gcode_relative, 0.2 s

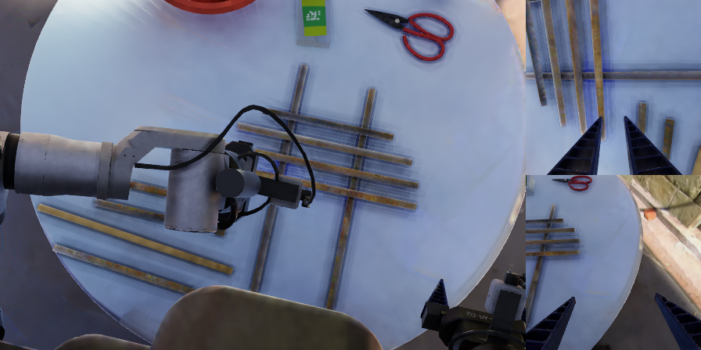R 244 -315 131, 71 0 -71, 1 -100 0, 103. L 342 58 64, 21 -20 -96, -98 0 -21, 29. Camera 136 -15 1143, 21 5 -98, 21 -98 0

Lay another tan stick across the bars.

T1 G91 G1 X0.0 Y0.0 Z0.0 A0.0 B0.0 C0.0 S103.2
T2 G91 G1 X-4.5 Y14.3 Z0.1 A-0.8 B1.2 C-0.6 S30.2
